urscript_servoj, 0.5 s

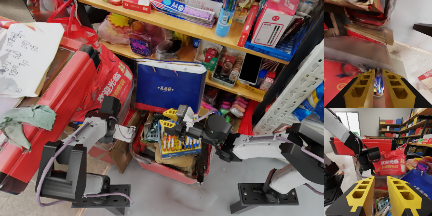R joints 57 90 32 58 -10 -4, 216 75 216, 40 92 0, 92 -40 6, 24. L joints -10 77 36 -36 -10 90, 241 300 35, 25 14 -96, -96 17 -22, 13. Camera -158 87 959, 49 0 -87, -1 -100 0
servoj([0.9933, 1.5692, 0.5610, 1.0045, -0.1661, -0.0685]) # right
rq_move(189) # right
servoj([-0.1757, 1.3420, 0.6205, -0.6211, -0.1743, 1.5772]) # left
rq_move(219) # left

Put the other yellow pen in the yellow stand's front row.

servoj([1.0014, 1.5966, 0.5237, 1.0539, -0.1110, -0.0082]) # right
rq_move(190) # right
servoj([-0.1783, 1.2739, 0.6390, -0.6746, -0.1731, 1.5809]) # left
rq_move(221) # left
